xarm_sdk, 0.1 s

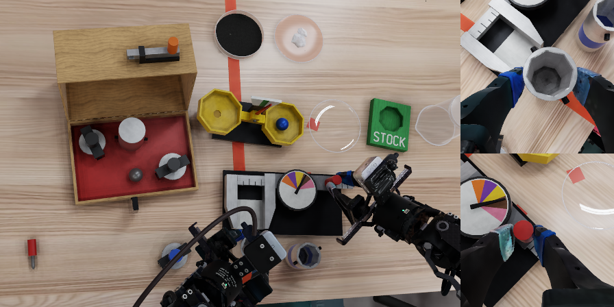R 276 -141 48, 53 48 -70, 67 -74 0, 16. L 172 6 64, 41 -59 -70, -81 -59 1, 43. Camera 152 207 873, 20 -20 -96, -4 -98 20
right.set_servo_cartesian([275.6, -141.3, 48.2, 179.8, -45.4, 42.3])
right.set_gripper_position(149)
left.set_servo_cartesian([171.7, 6.3, 64.5, 178.8, -45.9, -53.2])
left.set_gripper_position(400)

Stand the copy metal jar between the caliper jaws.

right.set_servo_cartesian([275.6, -141.1, 48.2, 179.8, -45.4, 42.2])
right.set_gripper_position(0)
left.set_servo_cartesian([172.8, 4.2, 65.6, 179.0, -46.3, -53.7])
left.set_gripper_position(0)
